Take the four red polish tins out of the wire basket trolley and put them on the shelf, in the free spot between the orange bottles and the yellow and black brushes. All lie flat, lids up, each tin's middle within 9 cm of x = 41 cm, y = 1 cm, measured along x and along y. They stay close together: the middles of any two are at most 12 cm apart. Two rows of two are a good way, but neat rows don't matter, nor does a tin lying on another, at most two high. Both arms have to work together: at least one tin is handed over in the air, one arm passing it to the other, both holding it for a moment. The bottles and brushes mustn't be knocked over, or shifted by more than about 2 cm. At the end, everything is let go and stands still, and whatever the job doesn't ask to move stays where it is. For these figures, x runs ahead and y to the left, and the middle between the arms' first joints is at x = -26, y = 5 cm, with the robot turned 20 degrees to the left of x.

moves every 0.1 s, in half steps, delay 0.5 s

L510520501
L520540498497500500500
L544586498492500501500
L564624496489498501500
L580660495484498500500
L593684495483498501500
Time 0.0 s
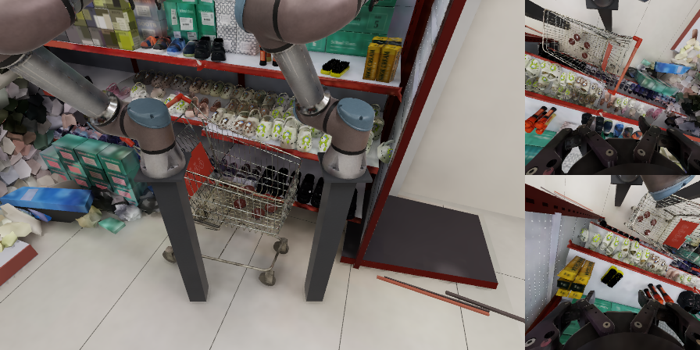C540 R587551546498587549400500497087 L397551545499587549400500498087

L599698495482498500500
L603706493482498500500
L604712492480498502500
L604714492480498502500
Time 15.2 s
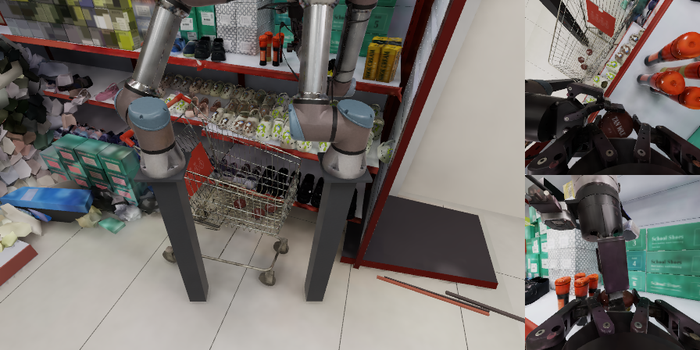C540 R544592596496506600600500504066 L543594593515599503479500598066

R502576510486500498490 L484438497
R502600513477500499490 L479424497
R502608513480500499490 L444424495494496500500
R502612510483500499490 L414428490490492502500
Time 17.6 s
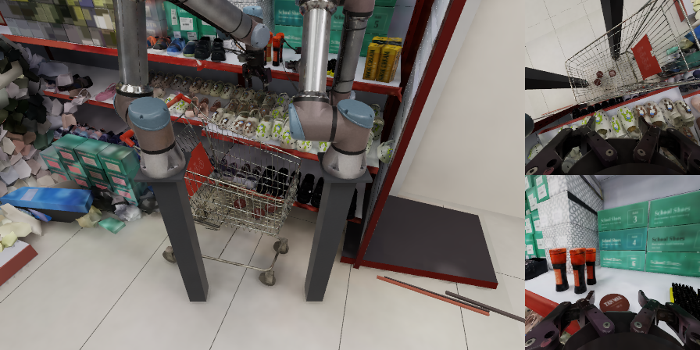C540 R546611594497520598600500503087 L495636554506600496423507564087

R573426433467506501500 L440712394487452510500
R575426433467508501500 L443714397485454508500
R580426431467508501500 L445718404482458509500
R584424432466508503500 L449720409481460510500
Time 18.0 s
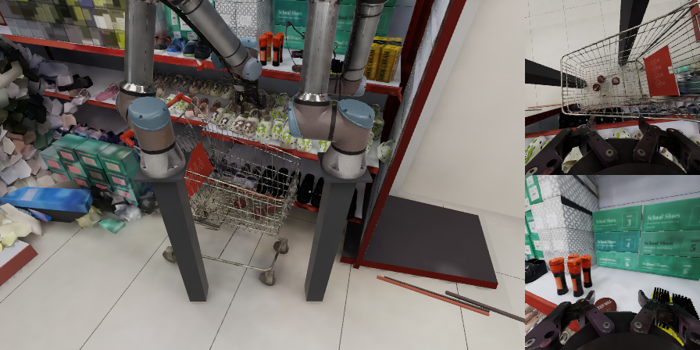C540 R553600587499531595600500501087 L488662542502600492411506546087

R589422429465508501500 L454724419477464509500
R593418427463508503500 L459728428475468511500
R600414422462510502500 L467722440474474509500
R606410419461510503500 L471714451475480508500
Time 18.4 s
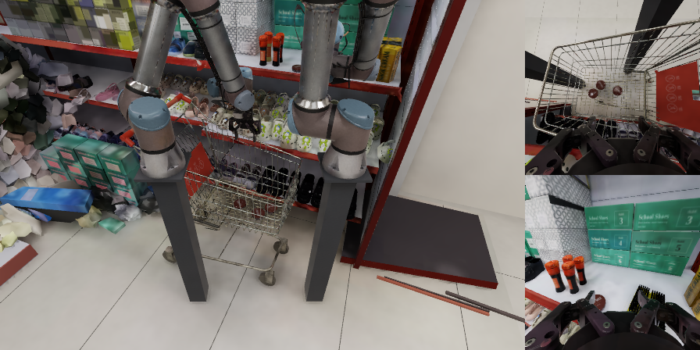C540 R562591579502543590600500498087 L481687530501599487404504527087

R615404411458512503500 L478688461478486505500
R623398408455512506500 L482666469480490504500
R628394404455512506500 L488630477487492502500
R630392403454512508500 L491602482490496502500
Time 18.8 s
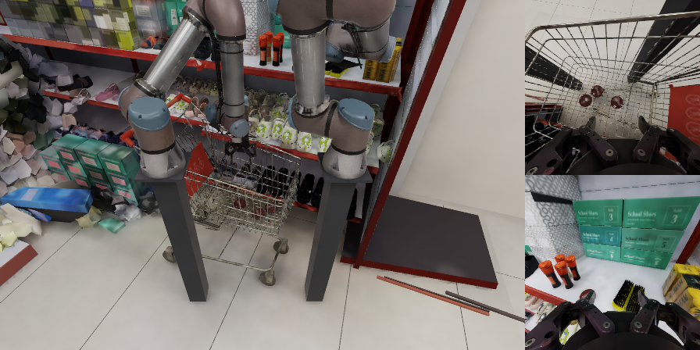C540 R573582572505556582600500495087 L476714520499598478401502512087

R618402411458510506500 L495568488494496500500
R606412419462510507500 L496542492
R586430436469508505500 L498524496
R567446449476506503500 L498512499
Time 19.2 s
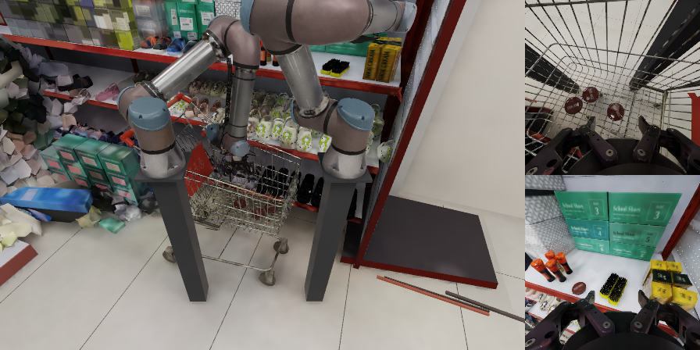C540 R588571562508570571599500490087 L473737515499595469400500505087

R544464467485504503500 L498506499
R527478481490502502500 L498504499
R515488489
R507494495
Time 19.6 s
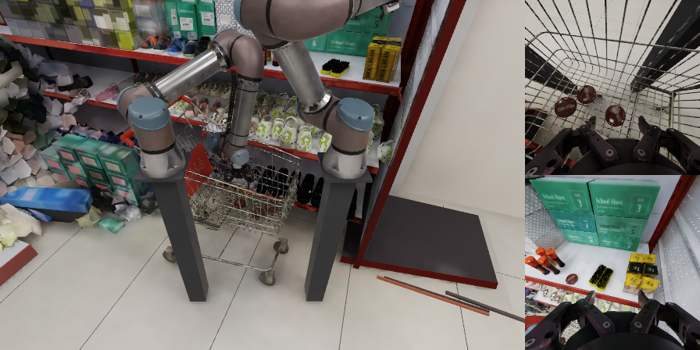C540 R603559552508582557599500485087 L473747513499594466400500504087

R503498497
hold
hold
hold
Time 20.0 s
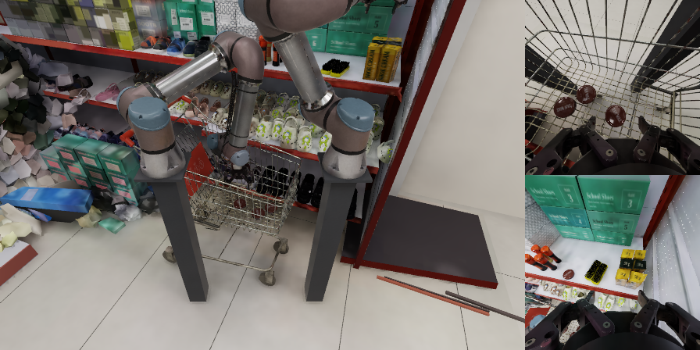C540 R609553547508586550599500483087 L473747513499594466400500503087

hold
hold
hold
L500518500
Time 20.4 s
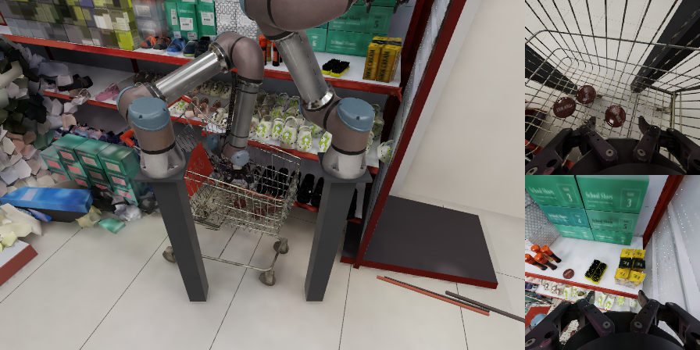C540 R610553546508587549599500483087 L473748513499594466400500503087

L500536497
L499568492
L500592487
L500600484
L500600484
L500584487
L500568487
L499546492500502500461
L501530493500502500461
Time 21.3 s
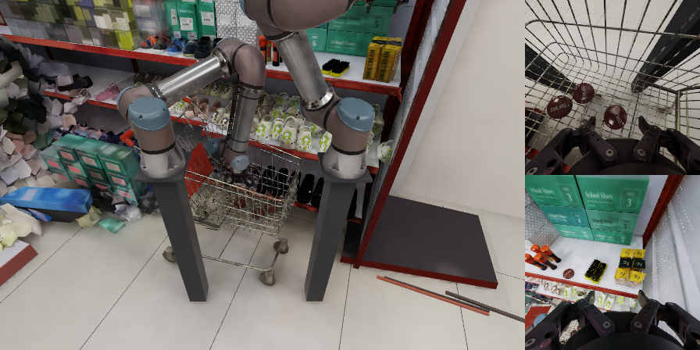C540 R610553546508587549599500483087 L472755513499594466400500503087

L501518496500502500461
L501510498
L501504498500500500474
L500502500500500500482
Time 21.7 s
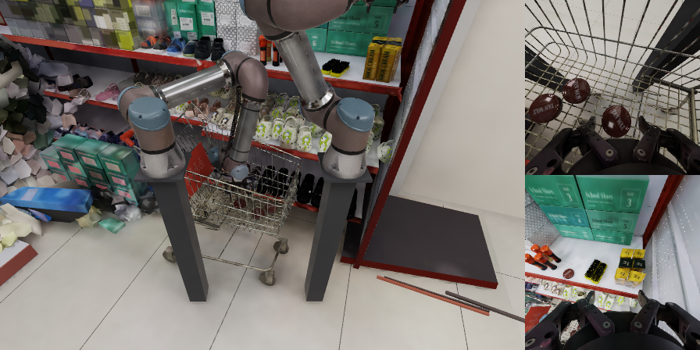C540 R609553546508587549599500483087 L472765511499594466400500503087

L497496500500500500482
L497496500500500500482
L498496499
hold
